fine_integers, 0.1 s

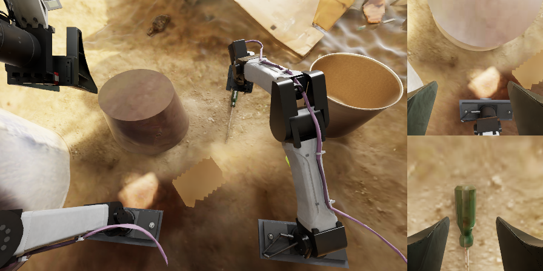R 564 -93 42, 54 -7 -84, -14 -99 -1, 57. L 274 302 389, 49 1 -87, -2 -100 -2, 87. Camera 48 -18 647, 42 10 -90, 8 -99 -7
56440,-9334,4183,29760,-2212,8894,5714,27379,30183,38865,-30238,372,-7895,8700

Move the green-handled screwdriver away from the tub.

56807,-8786,4442,29459,-2087,9111,5822,27386,30185,38879,-30234,378,-7904,8700
